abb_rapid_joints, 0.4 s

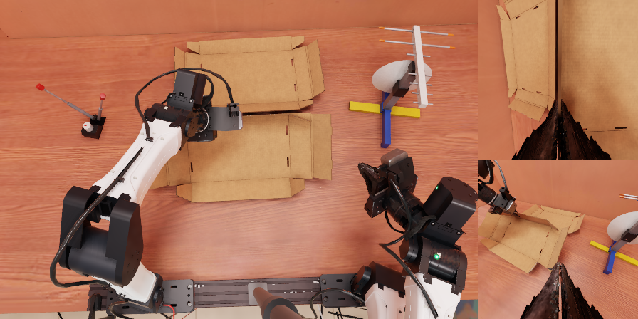R joints -23 35 28 -31 -44 -26, 240 -230 205, 82 39 -42, 43 -90 -1, 0. L joints -18 102 72 -30 7 73, 412 97 119, 43 -27 -86, -90 -2 -44, 3. Camera 38 30 885, 33 0 -95, -3 -100 -1
T_ROB_R: MoveAbsJ [-23.4,35.1,28.3,-30.7,-44.0,-26.4], vmax, fine, tool0;
T_ROB_R: g_MoveTo 0.0;
T_ROB_L: MoveAbsJ [-17.8,102.2,71.9,-29.8,6.6,72.7], vmax, fine, tool0;
T_ROB_L: g_MoveTo 2.5;

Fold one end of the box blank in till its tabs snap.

T_ROB_L: MoveAbsJ [-19.9,89.8,56.4,-4.2,-2.6,78.2], vmax, fine, tool0;
T_ROB_L: g_MoveTo 0.0;
